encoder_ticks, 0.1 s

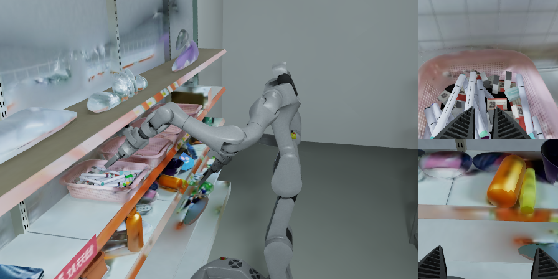R joints -103 0 0 -130 0 -56 0, 284 -226 -230, 65 0 -76, 0 -100 0, 119. L joints 33 70 15 -95 -80 66 8, 560 434 134, 74 -9 -67, -12 -99 -1, 25. Base. Camera -173 1832 803, 19 -92 -34, -98 -20 0
872,2051,2045,574,2044,1415,2050,119,2421,2846,2222,970,1135,2798,2136,25,0,0,2048

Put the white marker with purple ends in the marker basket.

872,2051,2045,574,2044,1415,2050,119,2360,2826,2273,1019,1190,2809,2092,25,0,0,2048
